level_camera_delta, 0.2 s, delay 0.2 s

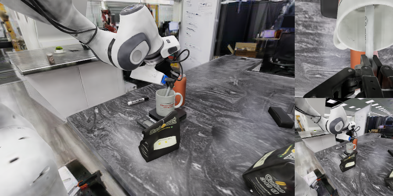R 89 253 622, 37 82 43, -76 0 65, 9. Camera 397, -2 45 89, 100 4 0

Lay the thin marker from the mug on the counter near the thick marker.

R504467506500500500491
